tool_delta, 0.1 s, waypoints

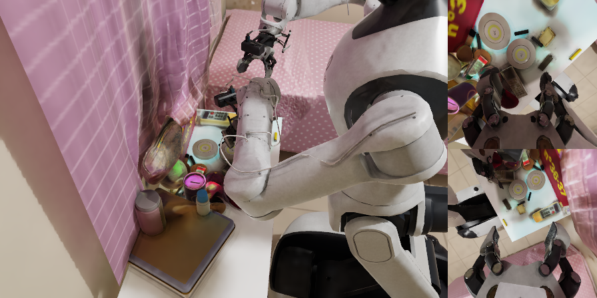R 92 703 1040, -34 81 -47, -81 0 59, 100. L 43 817 869, -19 92 34, 87 -1 49, 76. Camera 936, 0 71 71, 100 1 0

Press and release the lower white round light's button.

R501500500500500500501 L496500487500503501524
